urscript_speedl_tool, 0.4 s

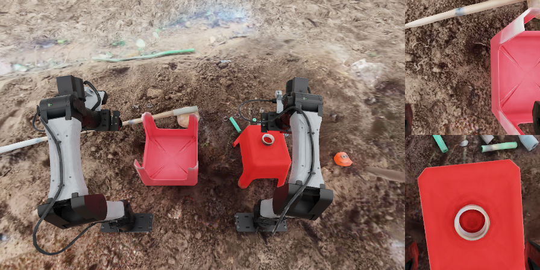R 264 643 450, -1 94 35, 100 3 -6, 87. L -344 603 441, 1 89 46, 100 -2 1, 98. Camera 1296, 0 84 55, 100 0 0

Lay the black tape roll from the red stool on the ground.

speedl(in_tool([-0.007, 0.000, 0.029, -0.03, -0.10, 0.07]), a=5) # right
rq_move(31) # right
speedl(in_tool([0.000, 0.000, 0.000, 0.00, 0.00, 0.00]), a=5) # left
rq_move(0) # left
